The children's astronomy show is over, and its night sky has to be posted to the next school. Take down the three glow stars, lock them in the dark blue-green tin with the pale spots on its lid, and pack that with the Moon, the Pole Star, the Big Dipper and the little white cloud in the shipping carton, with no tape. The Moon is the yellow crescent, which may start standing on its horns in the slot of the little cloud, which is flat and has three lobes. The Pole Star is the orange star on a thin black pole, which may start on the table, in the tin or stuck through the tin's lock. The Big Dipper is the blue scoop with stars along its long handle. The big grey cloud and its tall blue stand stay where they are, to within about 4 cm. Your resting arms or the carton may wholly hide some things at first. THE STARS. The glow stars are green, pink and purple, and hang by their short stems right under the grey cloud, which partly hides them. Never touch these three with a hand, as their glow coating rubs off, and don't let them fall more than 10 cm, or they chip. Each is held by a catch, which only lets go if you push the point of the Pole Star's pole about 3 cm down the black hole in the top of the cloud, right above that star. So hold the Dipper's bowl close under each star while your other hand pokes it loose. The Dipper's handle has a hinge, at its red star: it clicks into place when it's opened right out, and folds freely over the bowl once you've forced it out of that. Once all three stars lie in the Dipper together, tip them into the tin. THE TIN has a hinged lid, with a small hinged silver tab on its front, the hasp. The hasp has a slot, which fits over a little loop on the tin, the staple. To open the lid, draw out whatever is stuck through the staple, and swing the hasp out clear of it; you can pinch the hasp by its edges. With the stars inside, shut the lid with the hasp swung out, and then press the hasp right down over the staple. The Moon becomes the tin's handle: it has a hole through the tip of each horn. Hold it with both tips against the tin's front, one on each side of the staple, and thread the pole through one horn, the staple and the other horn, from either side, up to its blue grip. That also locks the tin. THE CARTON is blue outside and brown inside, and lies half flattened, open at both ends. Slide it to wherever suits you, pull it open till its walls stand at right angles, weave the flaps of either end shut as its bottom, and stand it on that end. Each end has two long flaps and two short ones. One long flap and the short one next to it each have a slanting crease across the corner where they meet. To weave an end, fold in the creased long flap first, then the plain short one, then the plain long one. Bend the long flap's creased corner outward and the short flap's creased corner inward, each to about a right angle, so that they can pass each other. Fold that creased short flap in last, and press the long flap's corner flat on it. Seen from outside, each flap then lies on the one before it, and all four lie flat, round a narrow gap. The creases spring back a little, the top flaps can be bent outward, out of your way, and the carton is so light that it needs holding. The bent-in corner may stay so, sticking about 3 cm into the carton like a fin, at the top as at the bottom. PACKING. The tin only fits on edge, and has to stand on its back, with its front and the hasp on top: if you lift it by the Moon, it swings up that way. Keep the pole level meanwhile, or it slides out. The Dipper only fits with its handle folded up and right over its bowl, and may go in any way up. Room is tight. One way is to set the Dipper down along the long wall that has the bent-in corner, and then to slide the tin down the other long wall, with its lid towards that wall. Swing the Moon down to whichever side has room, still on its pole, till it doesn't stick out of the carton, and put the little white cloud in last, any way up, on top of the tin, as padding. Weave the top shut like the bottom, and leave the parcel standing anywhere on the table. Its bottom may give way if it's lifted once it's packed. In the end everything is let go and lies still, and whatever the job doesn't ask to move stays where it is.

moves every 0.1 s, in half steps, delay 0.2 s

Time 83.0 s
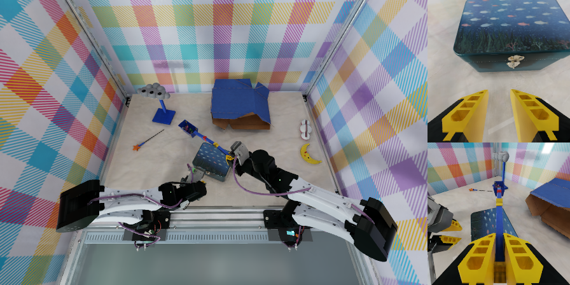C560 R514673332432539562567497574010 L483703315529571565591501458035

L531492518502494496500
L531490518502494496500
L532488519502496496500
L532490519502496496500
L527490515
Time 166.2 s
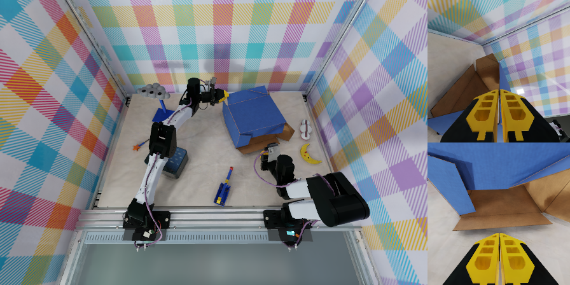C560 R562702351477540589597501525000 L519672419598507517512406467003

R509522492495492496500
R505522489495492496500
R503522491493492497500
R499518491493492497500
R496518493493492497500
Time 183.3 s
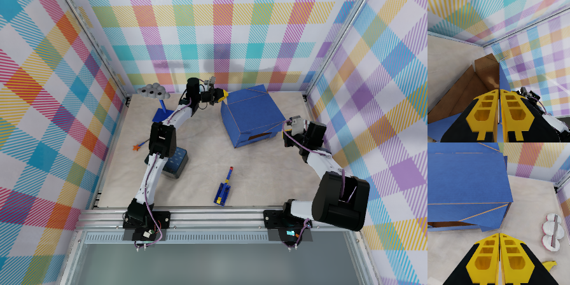C560 R586684369479557579596497527000 L518672420598507519513407467003

R521470488491482501500
R479514480486480507500
R475524481485484510500
R482516488489488509500
R486512493491490508500
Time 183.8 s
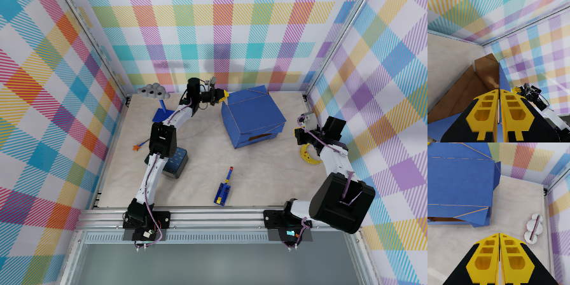C560 R596677367478560577595495531000 L519672419598507518513406467003

R489506495493492507500
R494498499498496504500
R499492503
R499494503
R502494503
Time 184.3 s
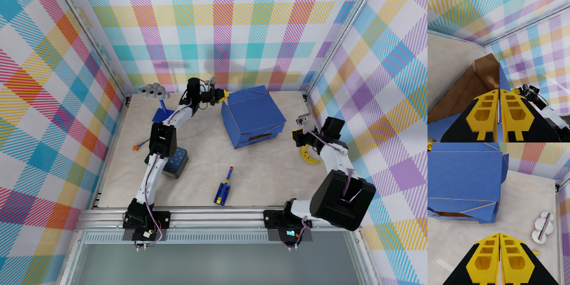C560 R593679365472562573593500536000 L519672419598507518513406467003

R502496503
R504496502
hold
hold
R490506514504508499500
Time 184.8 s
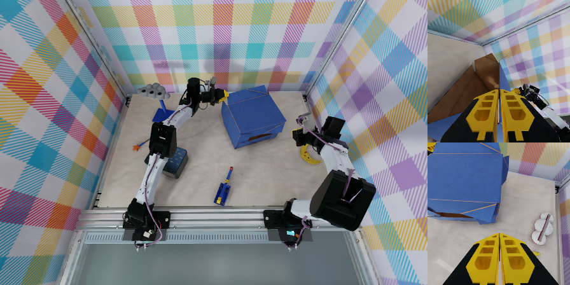C560 R593678366472562573593500536000 L519672419598507517513406467003

R481510525507514500500
R468522528509518499500
R463538525507520500500
R465542519506520501500
R465538519507520500500
R480530523509516499500
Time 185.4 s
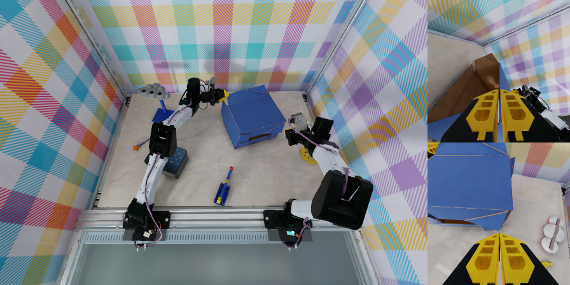C560 R584682369472560575594501535000 L519672419598507517512406467003

R493526526507514500500
R510522532509514499500
R510520532509512499500
R505518533509510499500
R505516533509510499500
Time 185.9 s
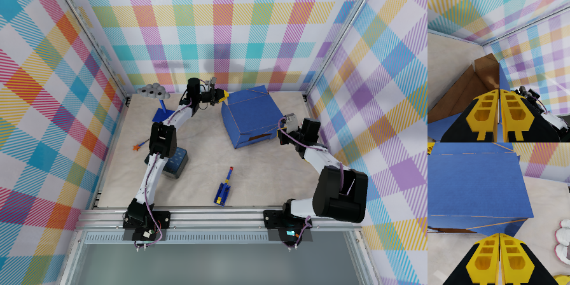C560 R580686374473557577595501533000 L519672419598507517512406467003

R503518534509508499500
R501520533507508500500
R502514525506508498500
R503502519508508497500
R504492517509506496500
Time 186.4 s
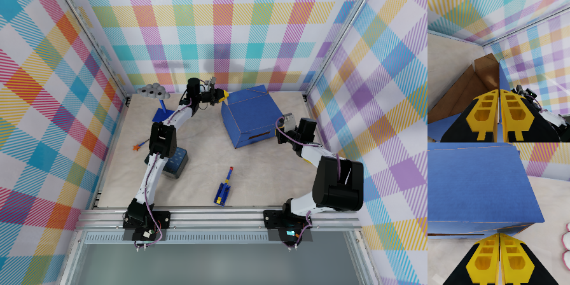C560 R580691377473557577595502532000 L519672419598507518513406467003

R504492517509506496500
R502494513508506497500
R501498512508504497500
R515488487504504495500
R530478463501504494500
R542470441498504494500
R538472438
R552464441491492494500
R569458444481482493500
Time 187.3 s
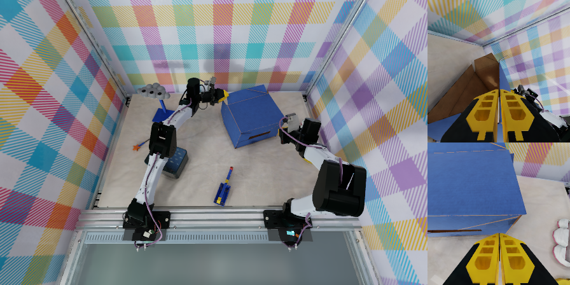C560 R584686374476556579596500529000 L519672419598507518513406467003

R556466458482484495500
R523474473491486497500
R481516472489486502500
R478526474489490505500
R484518484494494502500
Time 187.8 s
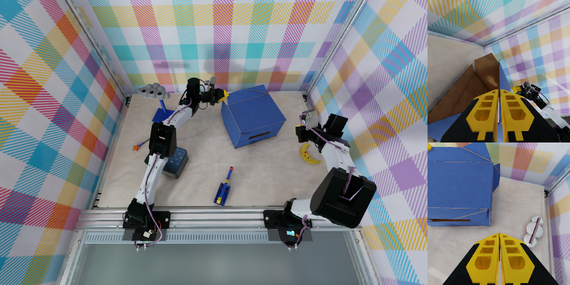C560 R597676369476560577595497532000 L519672419598507518513407467003

R488514486496496501500
R491512489
R492510491
R494508494
R498502497
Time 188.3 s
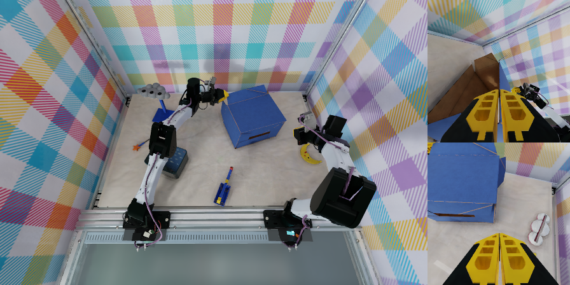C560 R595678367473562574594499535000 L519672419598507518513407467003

hold
hold
hold
hold
hold
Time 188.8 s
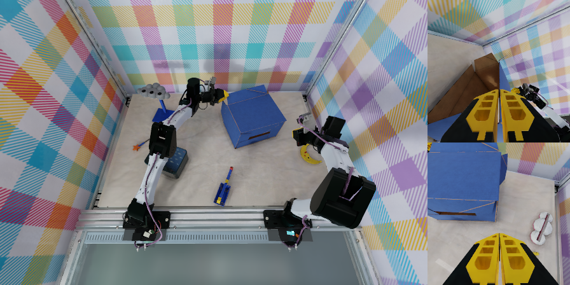C560 R594679366472562573593500536000 L519672419598507518513407467003

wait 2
R515482490491486501500 L501500502
R528464481481472501500 L499502503503498501498
R554434490482466498500 L507474486517498508498
R569424499483466497500 L515448468532498512498
R545452492487472494500 L522426454541496514498
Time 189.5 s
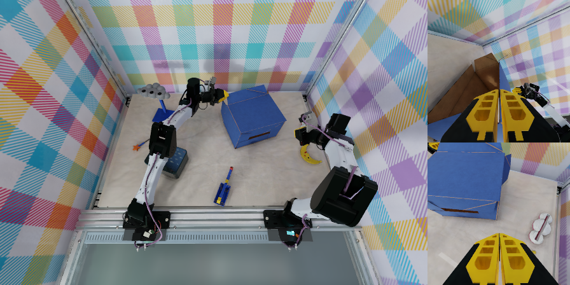C560 R599672367468565569590498543000 L519672419598507518513407466003

R520476487493478493500 L525410452548496514498
R500498483495486496500 L517412472546492508498
R504494488497488495500 L509402482551488507498
R509482492503488493500 L503396486555484506498
R511478495504492492500 L497404492549484505498
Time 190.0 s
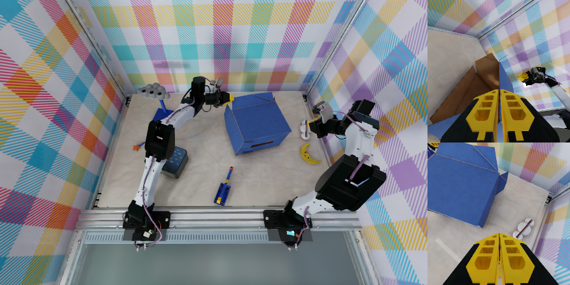C560 R605664366464568564584494554000 L525666406598515512518413455003

R513478494504492492500 L506398484554486505498
R512474492506492491500 L512398478557488505498
R512472492506492491500 L509408484551486504498
R513468491508492490500 L515408476554490505498
R511464491508492490500 L518412473555492504498
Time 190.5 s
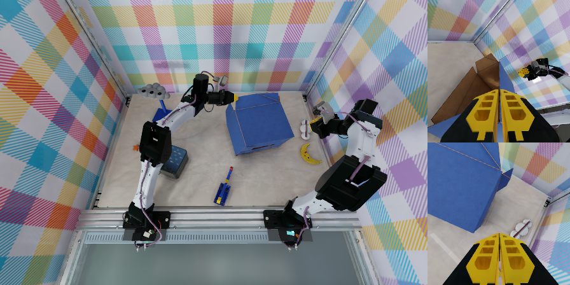C560 R606662365464569563579487559000 L529655396597518514523426437003

R511464491508492490500 L514418481553490503498
R511460491508492490500 L518422473552494501498
R509458489509492489500 L522422468552496501498
R508460490509492492500 L518426473548494499498
R508460487509492489500 L523430466552500499498
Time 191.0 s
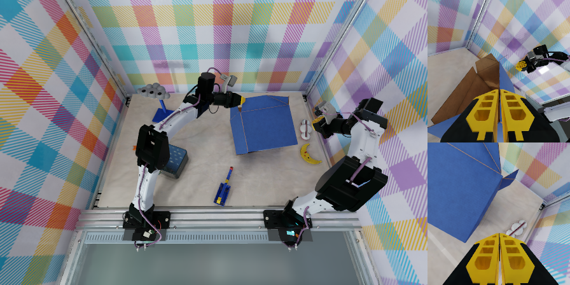C560 R607659364465569564575480563000 L535647386597520512522440423003

R508458487509490489500 L526434461557504498498
R507462488508492490500 L516442477549500498498
R508460487509492489500 L518448473553504496498
R507458486509490489500 L518454469555508496498
R509454484511488488500 L518462462559514494498
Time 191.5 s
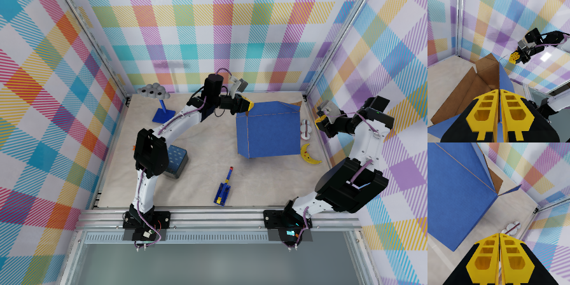C560 R609655363466568565570472566000 L542642374598520505514458410003

R509452484513488487500 L518470452563520494498
R508454483512488485500 L514484449562524492498
R507456481510488486500 L510494450558526490498
R507454481510486486500 L504508452557526488498
R507454481512486485500 L500520454557526488498
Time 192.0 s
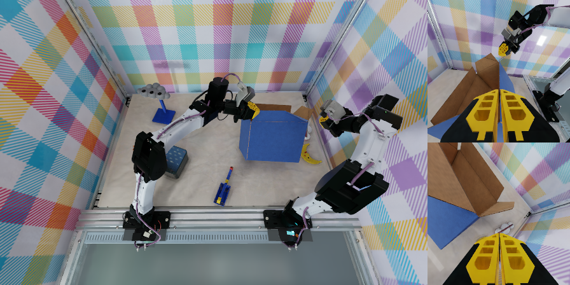C560 R610650361467566567562461568000 L545640362598519494497485401003

R507456481510486486500 L494534456556522486498
R504460481510486486500 L492546460556518486498
R502468484506490491500 L494532484544508487498
R503472486507492493500 L491528494547504483498
R503470486507492493500 L486536490547502483498
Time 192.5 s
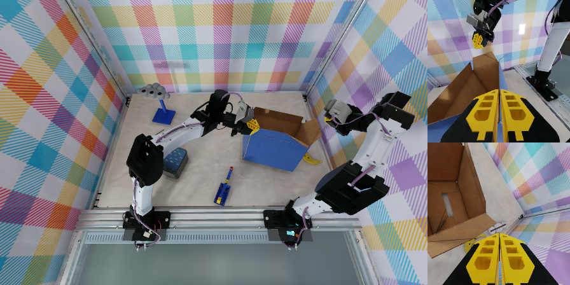C560 R612643359469565569550449570000 L544648345595518475472513405003

R504468485506494494500 L486534490543500485498
R507462486506494491500 L496518505531494489498
R510462486506496491500 L505504521517490493498
R481480496499496496500 L506500527512488497498
R450498507493496500500 L506500527511488498498
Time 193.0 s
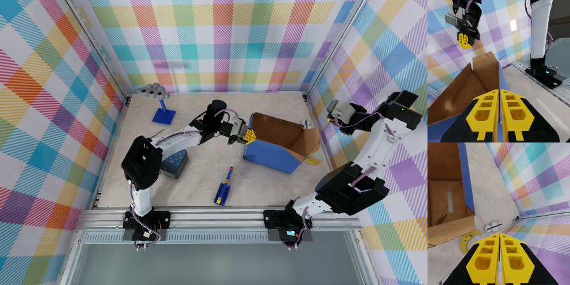C560 R613640358470564570544444570000 L541654340594516471467529410003

R426510511487494502500 L506500527509488496498
R414520512482496502500 L506500527509488496498
R450520507484504501500 L506500527509488496498
R457524512484506501500 L507500524508490497498
R455524516483506500500 L504500524508490497498
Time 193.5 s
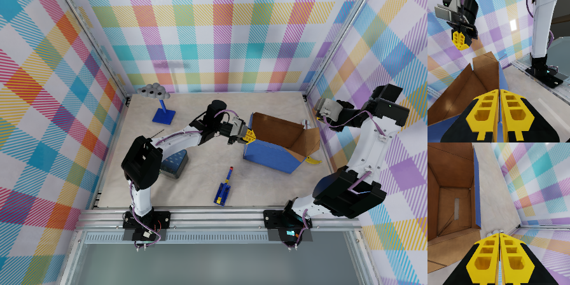C560 R597639359462566565535446576000 L541654340594516472468531411003

R460522515484504498500 L503500519506494498498
R455520516487504499500 L502500513
R463518513489506498500 L502500506
R461520514488506496500 L502500503
R464514515491504497500
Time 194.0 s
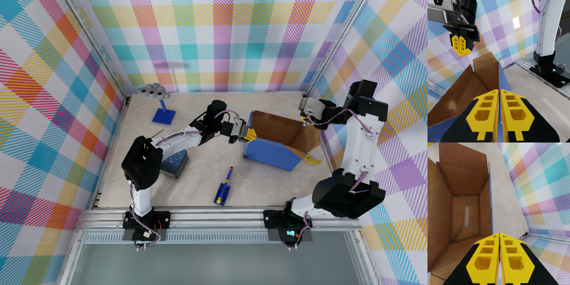C560 R586642361459570558532452582000 L542654342596516475471535411003

R477512513491506497500
R486512512493506497500
R491512511493506497500
R493512512493506497500
R493512512493506497500
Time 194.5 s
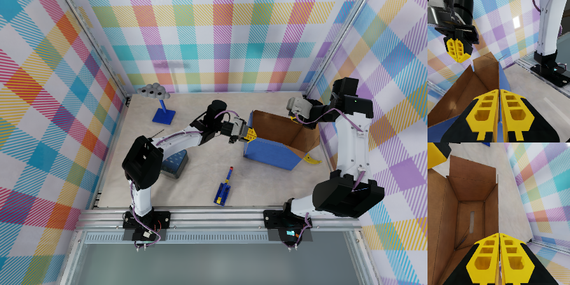C560 R578644362457572554529455584000 L542654342596516475471535411003

R496514512495506496500
R496514512495506496500
R497514514493506497500
R502512513495506496500
R508512512495508496500
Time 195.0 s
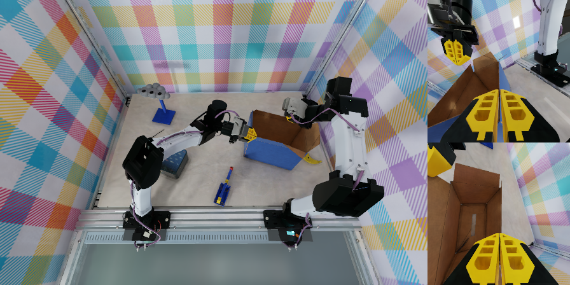C560 R574644362455573552527456586000 L542654342596516475471535411003

R511510512495508496500
R513510513495510496500
R512510514496508498500
R511510512496508498500
R511510512496506498500
R508508512496506498500
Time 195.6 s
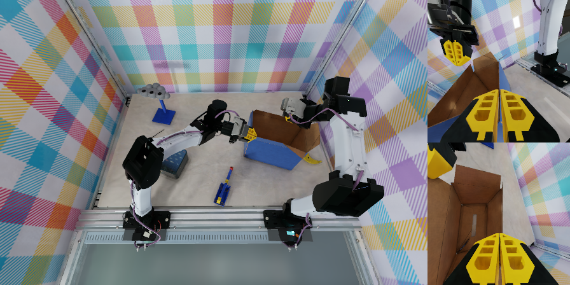C560 R573644362456574552527456586000 L543654342596516475471535411003

R506506508
R502502506
R499496503
R498494501
R500494500
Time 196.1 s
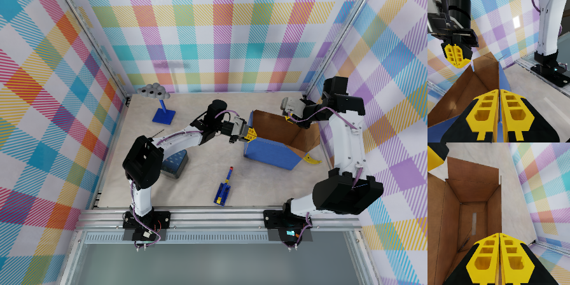C560 R574646363458575551529458586000 L543654342596516475471535411003

R500496500
R500496500
R500496500
R500496500
R500496500
R500496500
R504508514507498500532
R506520527511498502532
R505536533508498502521
R498554530
R496546519
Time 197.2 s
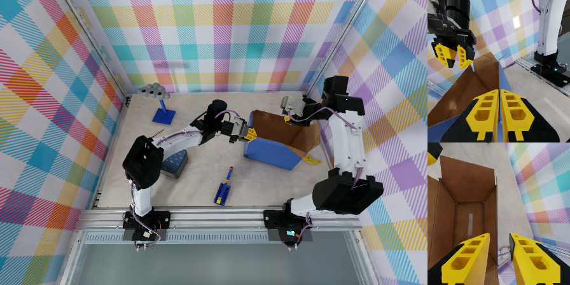C560 R575647366459573555529454584031 L543654342596516475471535411003

R493544519
R490540517
R484542516496500505500
R483546511494500506500
R486544507493500504500
